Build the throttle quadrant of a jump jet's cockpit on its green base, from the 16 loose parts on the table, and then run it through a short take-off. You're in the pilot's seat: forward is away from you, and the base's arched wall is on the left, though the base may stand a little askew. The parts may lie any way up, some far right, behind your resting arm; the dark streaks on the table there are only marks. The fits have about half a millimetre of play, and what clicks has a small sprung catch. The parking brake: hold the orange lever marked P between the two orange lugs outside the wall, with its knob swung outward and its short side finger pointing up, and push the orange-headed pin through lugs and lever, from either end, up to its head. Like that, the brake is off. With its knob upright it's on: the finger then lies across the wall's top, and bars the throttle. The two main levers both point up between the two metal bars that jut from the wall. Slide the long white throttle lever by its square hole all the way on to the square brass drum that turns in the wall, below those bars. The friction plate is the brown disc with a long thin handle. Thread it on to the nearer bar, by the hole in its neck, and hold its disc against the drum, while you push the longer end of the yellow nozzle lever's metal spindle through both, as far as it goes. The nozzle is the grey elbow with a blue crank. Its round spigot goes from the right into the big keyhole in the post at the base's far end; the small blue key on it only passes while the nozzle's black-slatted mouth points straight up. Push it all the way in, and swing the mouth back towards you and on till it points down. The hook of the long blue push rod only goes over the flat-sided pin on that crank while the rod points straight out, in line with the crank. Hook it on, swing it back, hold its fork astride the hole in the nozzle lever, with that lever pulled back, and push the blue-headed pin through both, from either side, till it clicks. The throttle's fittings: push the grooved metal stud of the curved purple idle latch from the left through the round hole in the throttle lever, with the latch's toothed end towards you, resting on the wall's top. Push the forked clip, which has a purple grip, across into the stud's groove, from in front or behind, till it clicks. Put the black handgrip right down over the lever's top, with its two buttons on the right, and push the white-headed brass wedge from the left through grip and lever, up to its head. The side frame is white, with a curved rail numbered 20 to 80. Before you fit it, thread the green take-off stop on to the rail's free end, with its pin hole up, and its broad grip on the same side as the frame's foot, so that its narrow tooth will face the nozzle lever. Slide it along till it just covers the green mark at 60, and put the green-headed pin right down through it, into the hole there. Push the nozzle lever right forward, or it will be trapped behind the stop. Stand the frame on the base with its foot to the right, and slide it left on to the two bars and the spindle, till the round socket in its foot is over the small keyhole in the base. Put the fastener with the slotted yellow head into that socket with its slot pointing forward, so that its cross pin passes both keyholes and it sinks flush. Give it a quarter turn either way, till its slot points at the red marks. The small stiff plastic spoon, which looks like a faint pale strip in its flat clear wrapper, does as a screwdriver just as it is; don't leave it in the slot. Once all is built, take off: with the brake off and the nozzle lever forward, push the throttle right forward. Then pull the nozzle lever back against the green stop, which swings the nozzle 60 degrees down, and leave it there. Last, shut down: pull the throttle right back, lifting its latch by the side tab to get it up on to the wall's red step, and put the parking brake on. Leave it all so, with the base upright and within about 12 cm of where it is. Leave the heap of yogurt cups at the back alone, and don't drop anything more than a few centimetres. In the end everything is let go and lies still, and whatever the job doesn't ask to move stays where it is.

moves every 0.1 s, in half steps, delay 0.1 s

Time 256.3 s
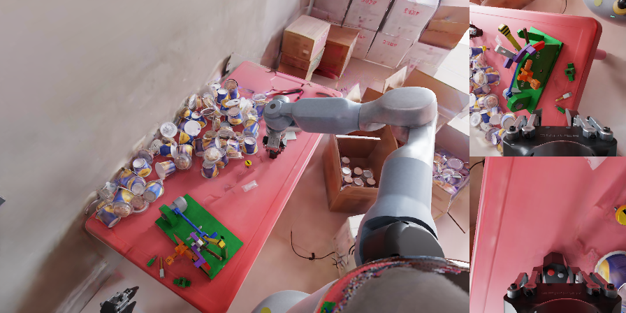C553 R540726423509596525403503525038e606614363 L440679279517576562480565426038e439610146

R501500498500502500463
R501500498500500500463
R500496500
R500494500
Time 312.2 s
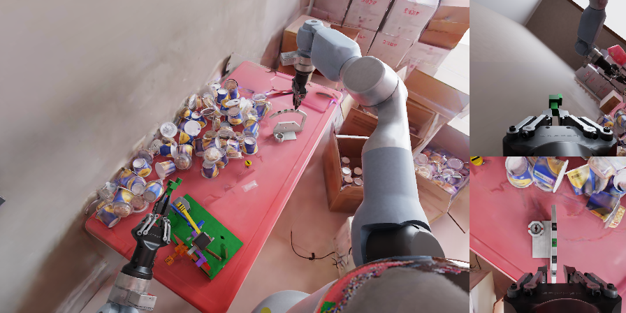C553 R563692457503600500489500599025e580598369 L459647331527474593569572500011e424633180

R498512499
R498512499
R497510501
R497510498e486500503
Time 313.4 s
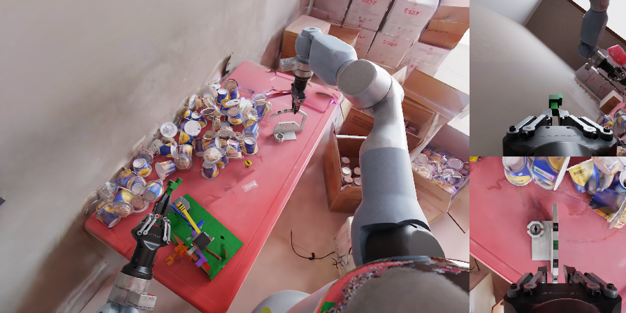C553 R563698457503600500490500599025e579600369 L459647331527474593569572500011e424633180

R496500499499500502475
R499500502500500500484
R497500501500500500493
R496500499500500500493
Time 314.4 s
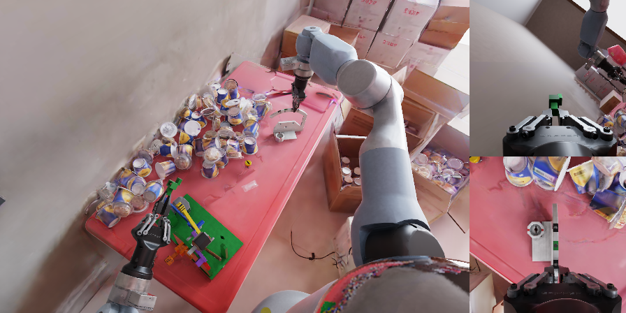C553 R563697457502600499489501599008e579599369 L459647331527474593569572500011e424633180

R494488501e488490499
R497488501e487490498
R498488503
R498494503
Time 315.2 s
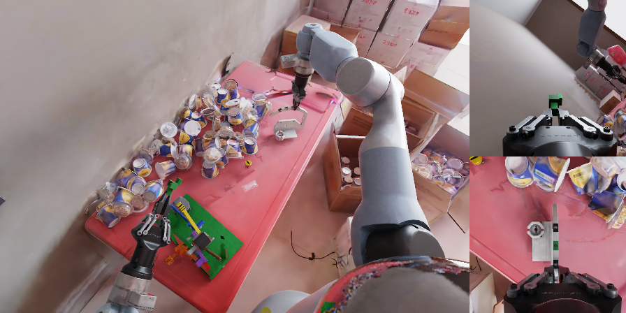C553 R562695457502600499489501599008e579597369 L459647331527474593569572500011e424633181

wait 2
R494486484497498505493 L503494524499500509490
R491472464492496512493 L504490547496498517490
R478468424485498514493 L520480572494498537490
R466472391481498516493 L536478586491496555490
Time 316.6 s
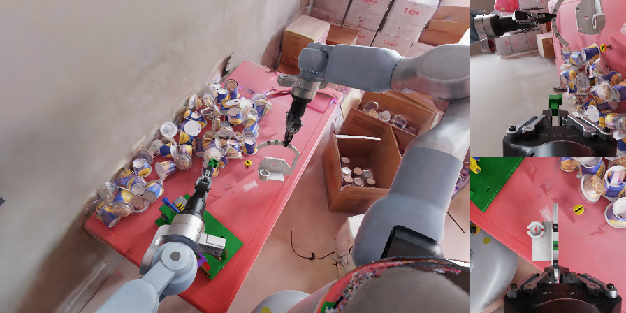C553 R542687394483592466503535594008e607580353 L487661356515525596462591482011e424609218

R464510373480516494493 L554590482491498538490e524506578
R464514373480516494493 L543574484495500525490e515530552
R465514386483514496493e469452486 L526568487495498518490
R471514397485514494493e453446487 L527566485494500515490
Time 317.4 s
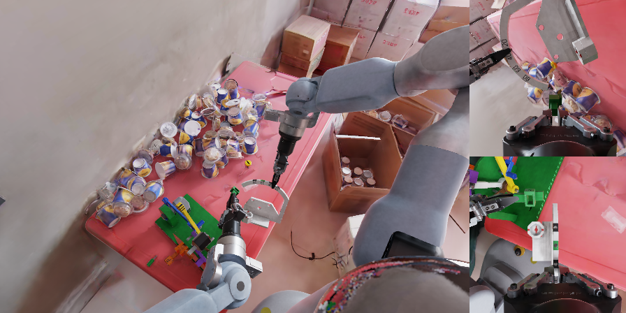C553 R530692359480586453522551583008e599567348 L500690351503534594435572476010e429629234

R504502498 L505538525
R502500497 L504522537
R499498497e469482496 L499508526e508534498
Re469482496 L499504509e502528490
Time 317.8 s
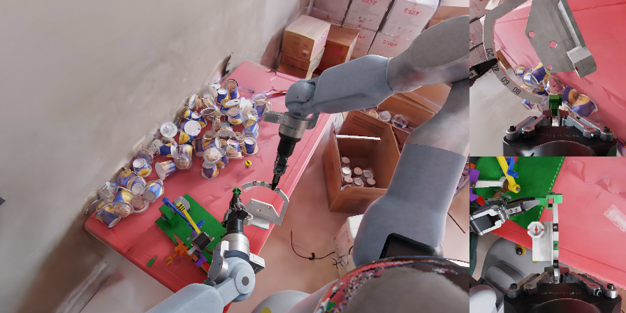C553 R530692359480586453522551583008e594563348 L501695356503534594434572476010e431638235

L498504499
hold
hold
hold
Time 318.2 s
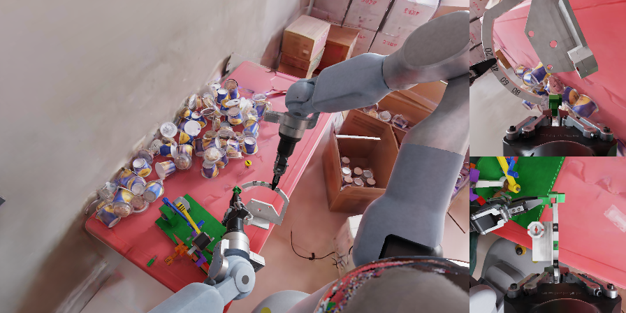C553 R531692359480586453522551583008e591561347 L501695356502535594435572475011e432641234

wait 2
L503496502501504506490
L509492504503506509490
L511490505503506509490e503524492
L512492504503506509490e504536483
L504498501
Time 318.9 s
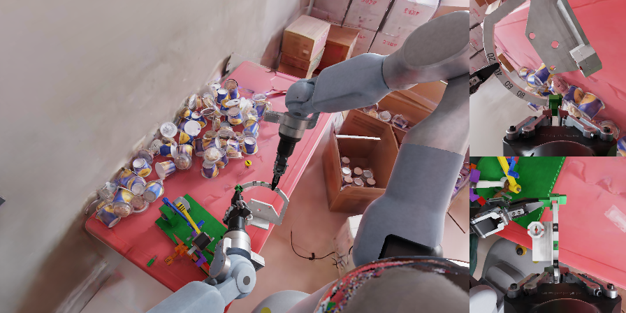C553 R531692359480586453522551583008e591561347 L502694357504533594429567480011e432642234

hold
hold
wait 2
L503496502501504506490
L508492503503508509490
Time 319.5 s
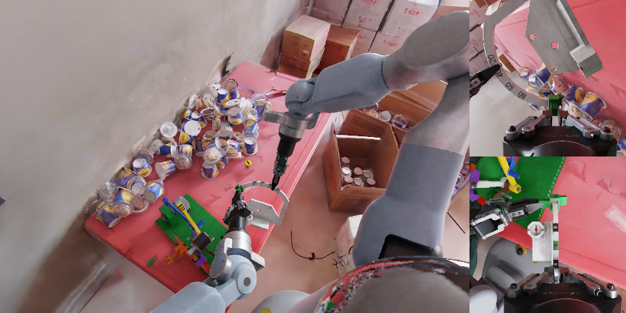C553 R531692359480586453522551583008e591561347 L503693357505533594428567481011e432645233

L509490504504508512490e502520490
L512490504504508515490e505532486
L506496502503504507490
L509494501503504507490
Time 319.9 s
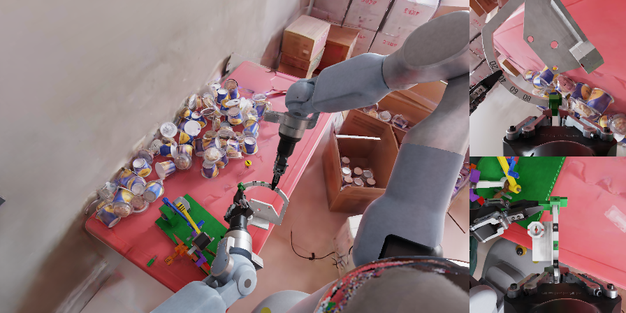C553 R531692359480586453522551583008e591561347 L505692357507531595421560486011e432647232

L510492502502506511490e504520491
L509494501502506508490e506530485
L507494500502504504490
L512492501503506509490
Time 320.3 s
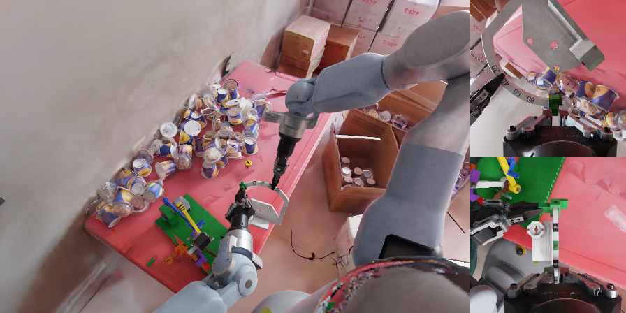C553 R531692359480586453522551583008e591561347 L506691358509530595417556490011e433650231

L509492501504504508490
L512492501503506509490e502510497
L512492501504508512490e502510497
L507494500501504506490
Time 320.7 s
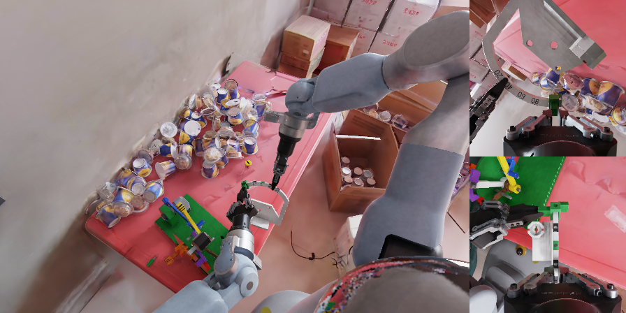C553 R531692359480586453522551583008e591561347 L507690358511529595413549495011e433650231

L509494501503504507490
L513492502504508512490
L517490500505510513490
L517490500505508513490e502502501
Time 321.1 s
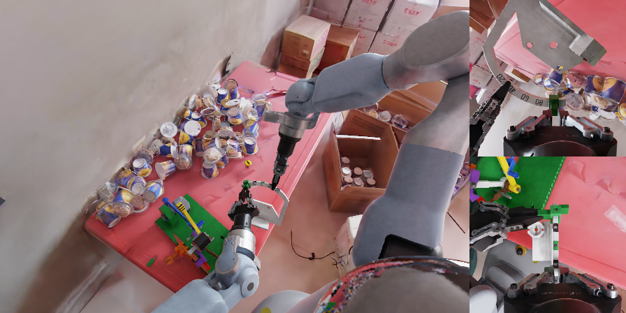C553 R531692359480586453522551583008e591561347 L509689358513527595410543500011e433649231

L510494500502504508490e502512497
L512494501501506506490
L514492500505508511490
L514492500505508513490
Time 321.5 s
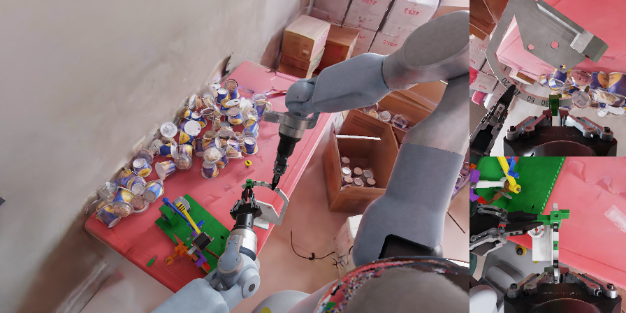C553 R531692359480586453522551583008e591561347 L511688358515526595407536505011e433649232

L516494499503508514490
L516494499504508515490e502502501
L520492499505510513490e503508499
L518494498504508512490
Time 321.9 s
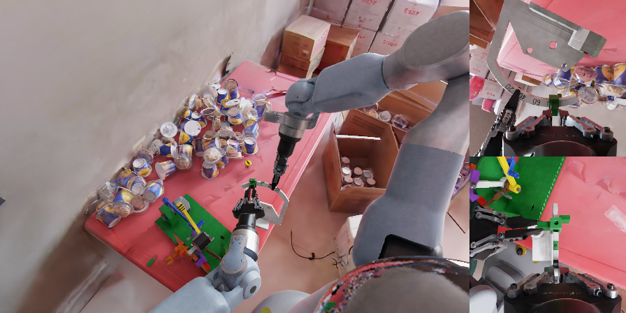C553 R531692359480586453522551583008e591561347 L514687358518525595404526512011e433648233

L516494499504508512490
L511496498503506507490
L513496499502506508490e502508497
L516496499504508512490e502508497
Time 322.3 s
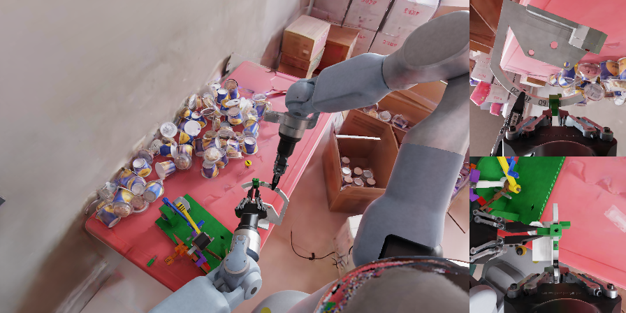C553 R531692359480586453522551583008e591561347 L516686358520526595403518516011e433647234

L519494496504508512490
L518496495504510512490
L519496496505510513490
L517496497505508513490e502504501
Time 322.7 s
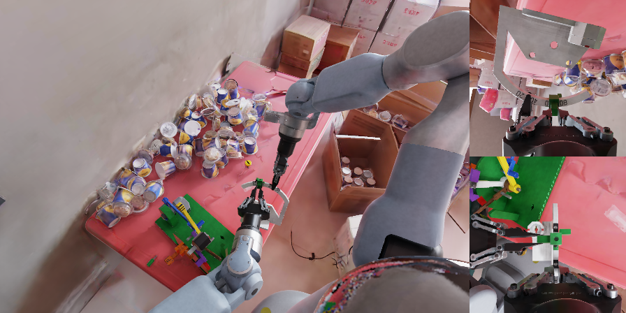C553 R531692359480586453522551583008e591561347 L518686357524525594403508522011e433647234

L511498498502504508490e502510497
L506498499
L506498499
L506498499
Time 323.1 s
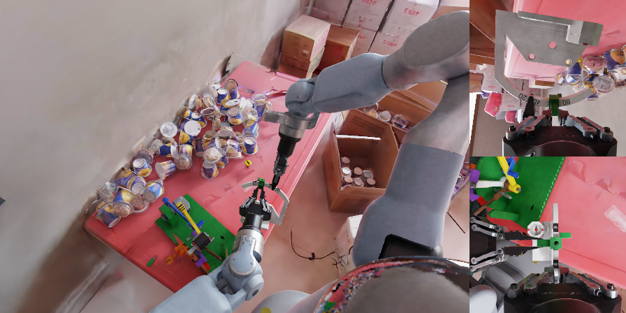C553 R531692359480586453522551583008e591561347 L519686357524525594403504524011e434647234

L506498499
L503498499
hold
hold
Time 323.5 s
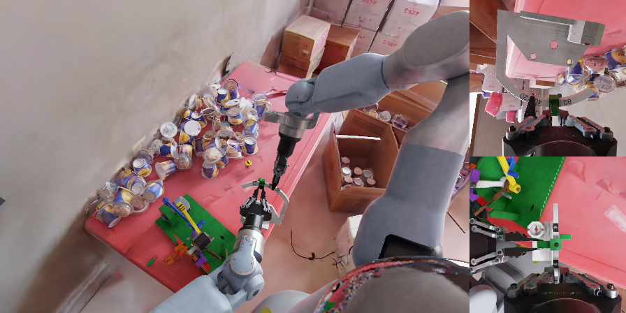C553 R531692359480586453522551583008e591561347 L520686357524525594403504524011e434648234

L503500499
L503500499501502498490
hold
Le502510494
Le502510494
hold
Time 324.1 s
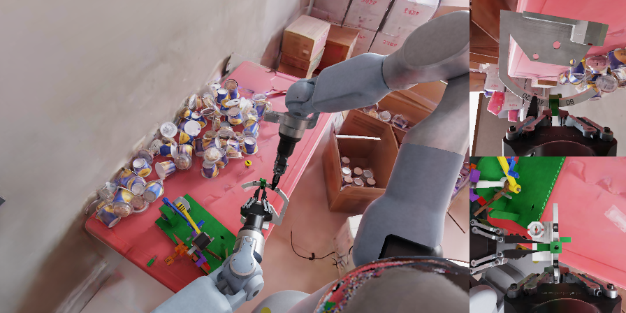C553 R531692359480586453522551583008e591561347 L521685357526524594403505525011e434648233

hold
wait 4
L494500501
L494500501
hold
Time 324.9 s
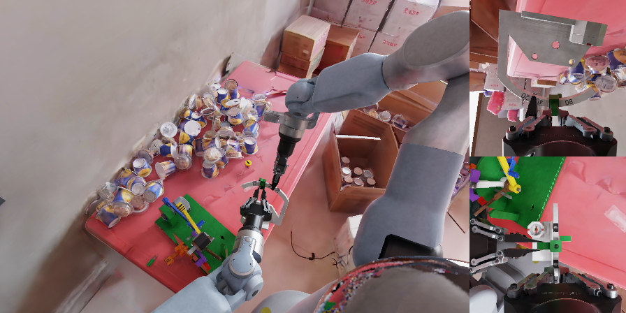C553 R531692359480586453522551583008e591561347 L520686357525524594403505525011e434649233

Le501508496
Le501508496
hold
hold
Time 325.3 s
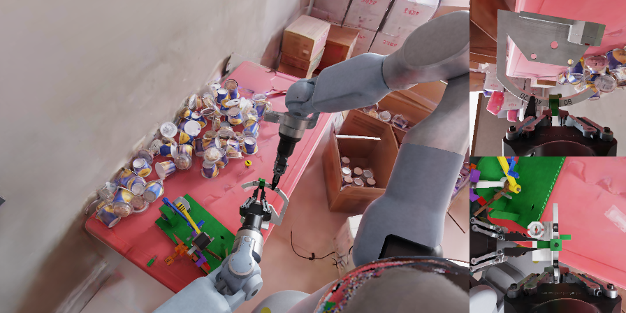C553 R531692359480586453522551583008e591561347 L520685357525524594403505525011e434650232

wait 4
Le502510497
Le502510497
hold
hold
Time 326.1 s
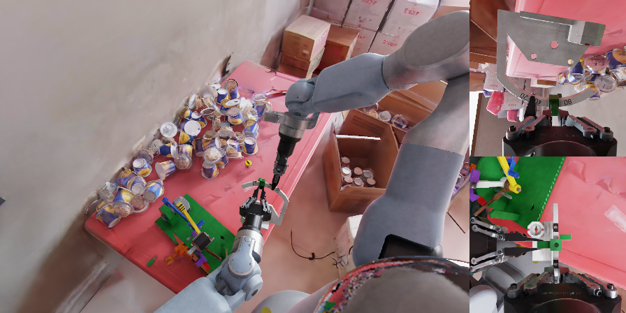C553 R531692359480586453522551583008e591561347 L520685357525524594403505525011e434651232

hold
L501500498500500500514
L501500498500500500510
L500500500500500500508
hold
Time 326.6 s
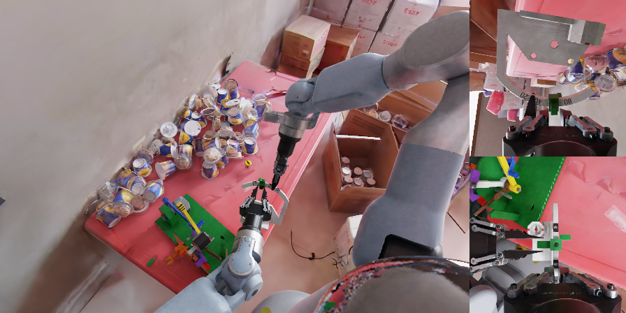C553 R531692359480586453522551583008e591561347 L520685357525524594403505525019e434651231

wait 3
L495498482
L489492463
L490490459
L493488461
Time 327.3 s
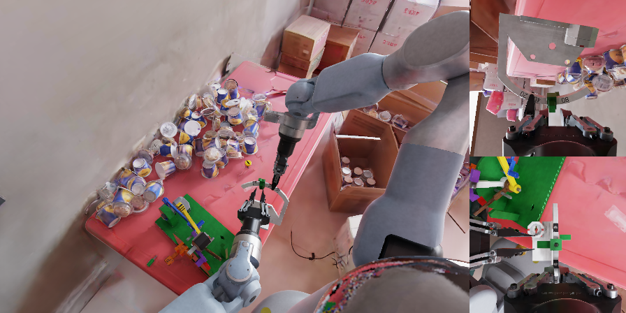C553 R531692359480586453522551583008e591561347 L518684352525524594403505525019e432650228

L497494476e494506477
L501498491e500510490
L504500498
hold
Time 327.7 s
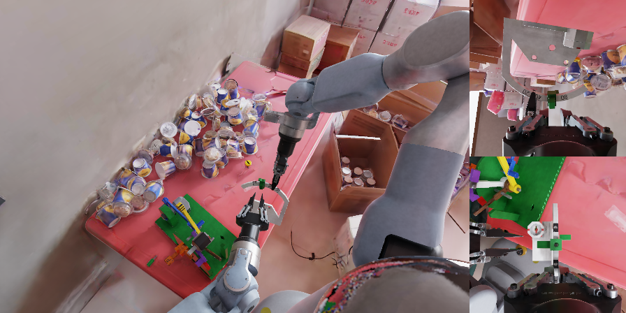C553 R531692359480586453522551583008e591561347 L517683349525524594403505525019e431650224

hold
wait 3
L485484494496506502512
L469468486489512505512
L428450474484520509508
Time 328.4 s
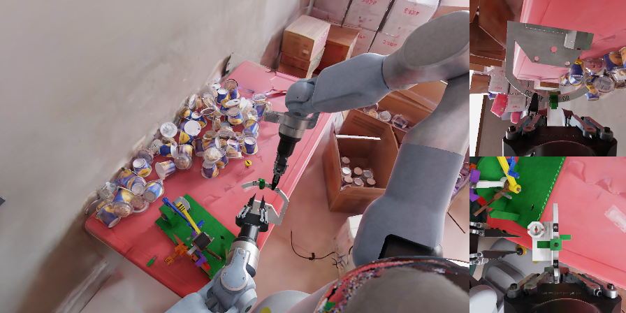C553 R531692359480586453522551583008e591561347 L515681347529529591404505529029e428644219

L405446461478528511500
L375456459475526515500
L373466458475524515500
L377484463477516516500
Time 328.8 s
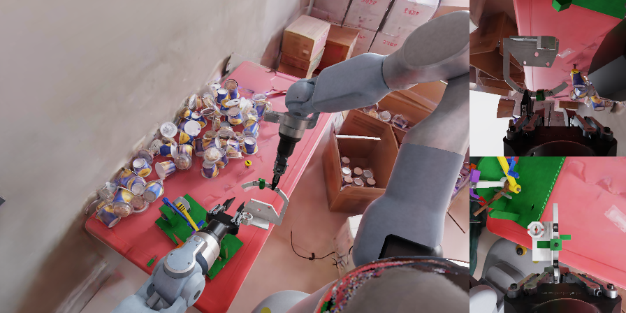C553 R531692359480586453522551583008e591561347 L495674337545548575413506549030e421623205

L386494467481512514500
L404506467482508512500
L406512471483504510500
L414516470484506509500
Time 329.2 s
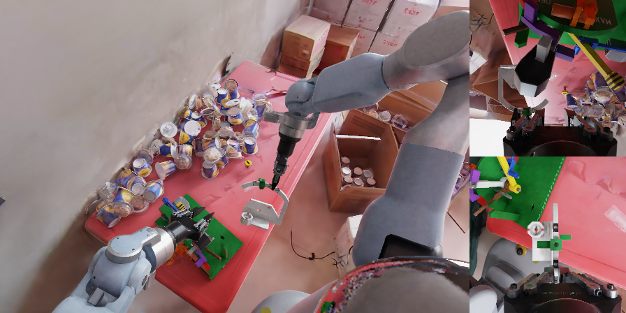C553 R531692359480586453522551583008e591561347 L476674329547561563417506556030e421611197

L410522469483504510500
L400532465484502513500
L395540461484502513500
L398552461485500511500e504472498
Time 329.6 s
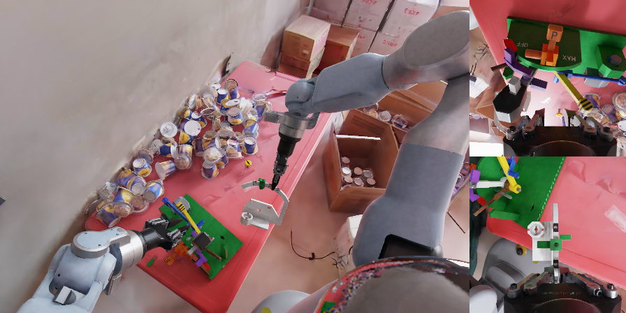C553 R531692359480586453522551583008e591561347 L458680322544572553419506558030e422606195

L406556464486500513500e503478502
L410570465488500514500
L413578467489500512500
L422600465490498510500
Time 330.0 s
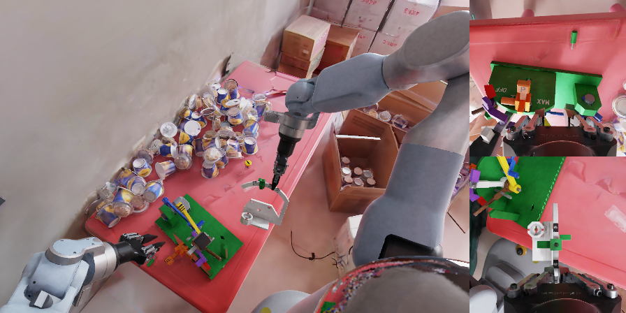C553 R531692359480586453522551583008e591561347 L440693314537580546419504559030e422605196

L428612467490498510500
L448610474492498509500
L461598483495498507500
L476574488
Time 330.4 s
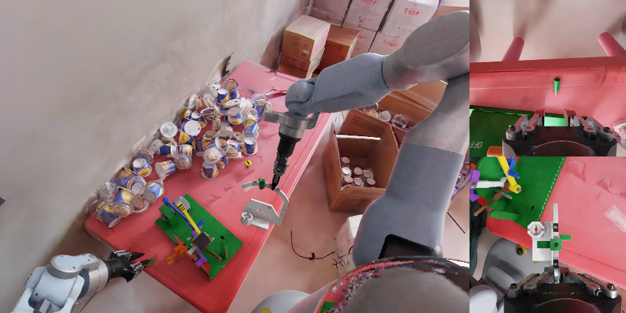C553 R531692359480586453522551583008e591561347 L429714310531585543418501558030e421610198

L485556490496500502500
L492526497
L497508501
L496502499
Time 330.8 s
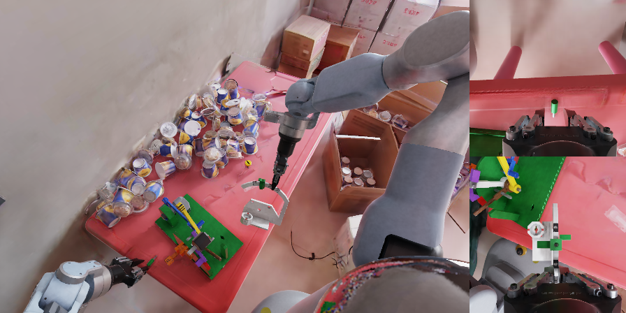C553 R531692359480586453522551583008e591561347 L427721308530586541418501558030e421614200

hold
hold
hold
L501506503
L504510505
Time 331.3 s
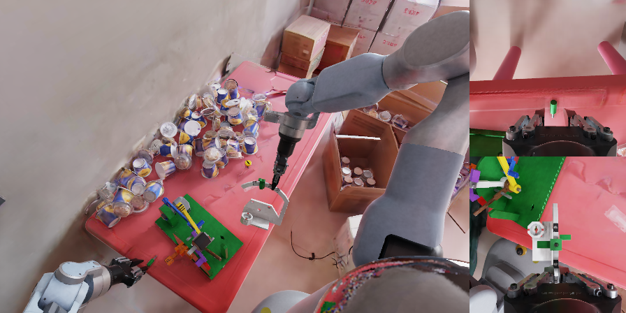C553 R531692359480586453522551583008e591561347 L427721309530586542418501558030e421614201

L504510505
L504510505
L504512505
L505510506
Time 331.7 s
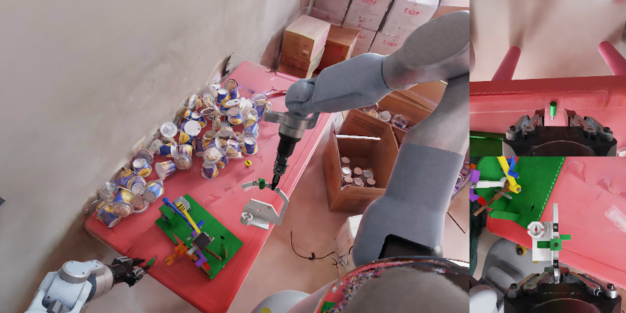C553 R531692359480586453522551583008e591561347 L427724310530586542418501558030e421615202

L505510506
L504512508
L504508505
L502502501500500500470
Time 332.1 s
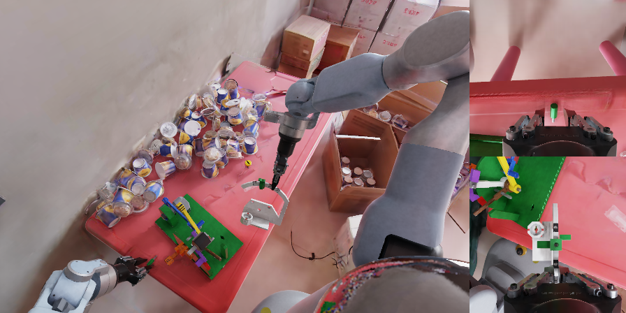C553 R531692359480586453522551583008e591561347 L428726311530586541419501558030e421617203

L499500502500500500470
L499500502500500500480
L500500500500500500490
L502500501500500500490
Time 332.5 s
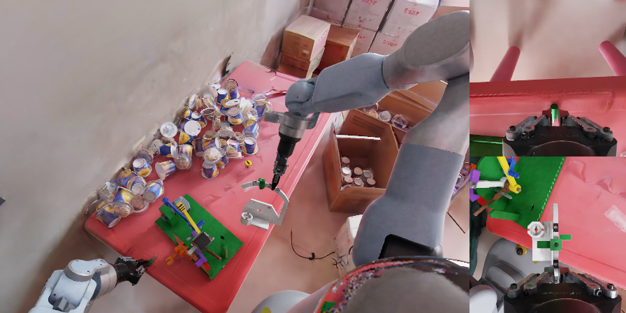C553 R531692359480586453522551583008e591561347 L428726311530586541419501558011e421617203

L502498501500500500490
L502494501
L503488499
L500486500
L500484500
L500482500
L502484501
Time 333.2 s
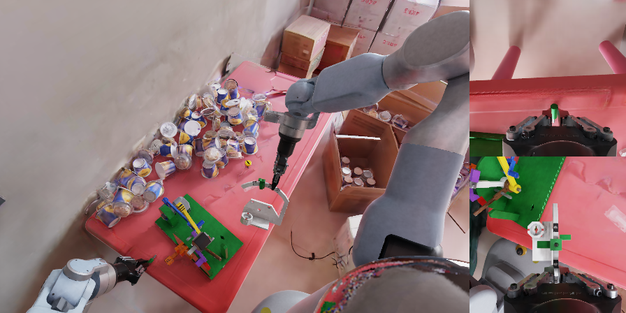C553 R531692359480586453522551583008e591561347 L428723310530586541419501558011e421615203

L501490503
L502496501
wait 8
R491502496506486502493 L503476499508494496490
R482502490515472503493 L504454501513488492490
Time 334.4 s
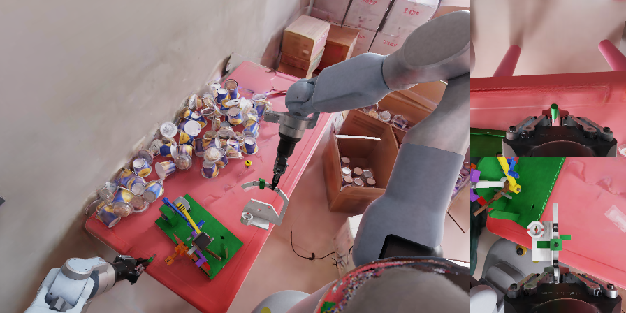C553 R531692359482587454519549585008e589559346 L429721311531585543417501556011e421615198

R476498486523456506493e443460480 L512422501525476481490
R475498483526446508493e436454473 L521400505534466472490
R480502484527442507493 L528406502534456465490
R481502482527444507493 L539414507533452462490
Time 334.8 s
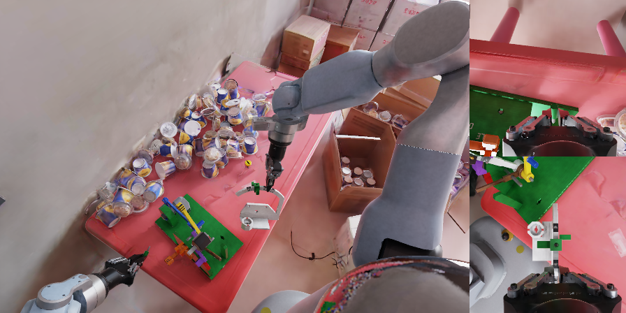C553 R525692358492594466484532593008e582554343 L430703311530567568406507534011e423617181

R477500484529444508493 L546426507527450461490
R475498483528442509493 L548434509522448457490
R475498480526444508493 L552442512516448455490
R474498482524448507493 L555450512510450454490
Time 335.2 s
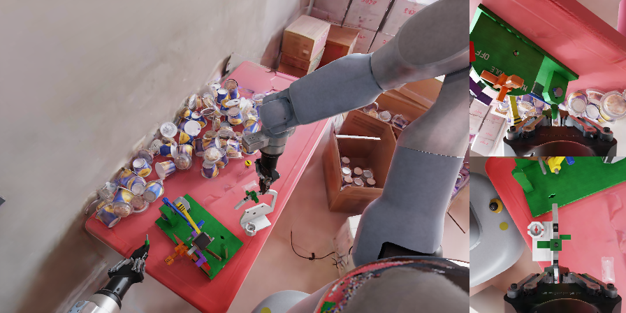C553 R520692356497599484446511583008e578549338 L438690313514547587406534497011e427623166

R478500482518460505493 L557454513503452451490
R481500485512472504493 L556458514498452447490
R490498493506486502493 L560460519490456447490
R497498498 L564464520487460445490e485524550
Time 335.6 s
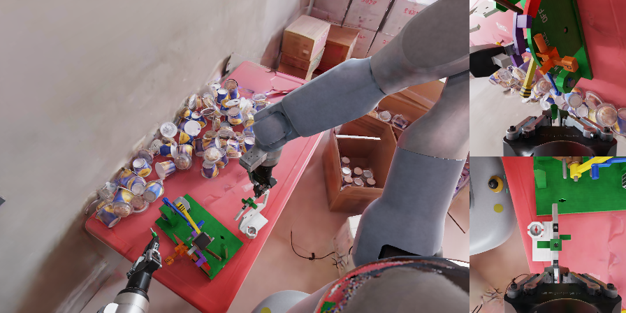C553 R517692353497600493429502570008e576547336 L448682315499547588433565464011e427627167

L559464524483464444490e480522564
L561470525478468444490
L558468528474472443490
L557470530472476442490
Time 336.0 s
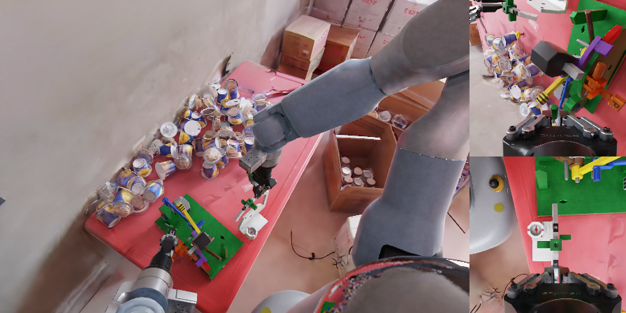C553 R517692353496600493429502570008e576547335 L462676319502563578478576439011e423630181

L552472534471482441490
L554478535469486440490
L553482539467490438490
L558488540467496438490
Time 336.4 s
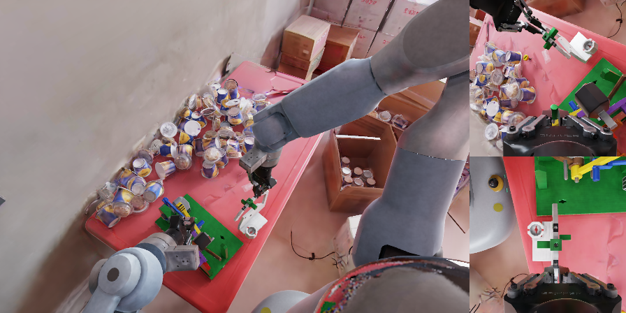C553 R517692353496600493429502570008e576547335 L476670325527574562516560421011e422632199

L564496542467502438490
L570500543467506436490
L580506550468510437490
L586512555472512439490
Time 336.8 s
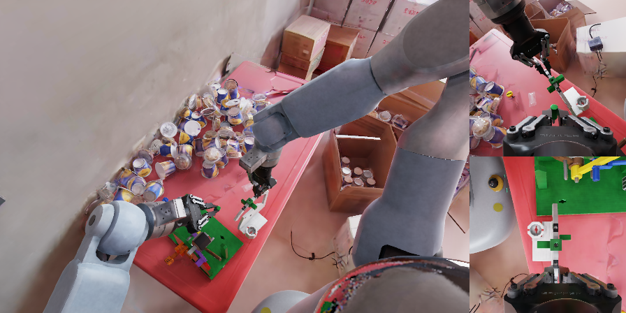C553 R517692353496600494429502570008e576547335 L492668334563565542531528409011e426639218

L582516550477512450490
L571518545481512460490
L550516533489508473490
L536516525493504483490e520500538
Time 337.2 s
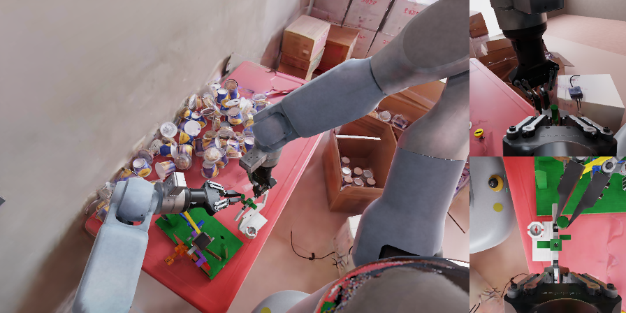C553 R517692353496600494429502570008e576547335 L508670342584548528527508404011e433646234

L516510511496502492490e505488518
L501510506
L497504501
L498504499
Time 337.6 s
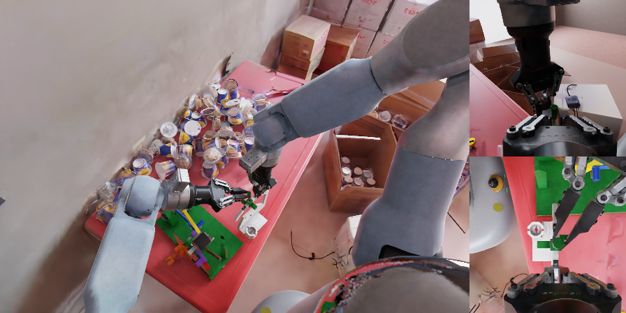C553 R517692353496600494429502570008e576547335 L509671344585545526527505404011e435646237

L500504500
hold
L500504500
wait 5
L500506500
L502512501498500503490
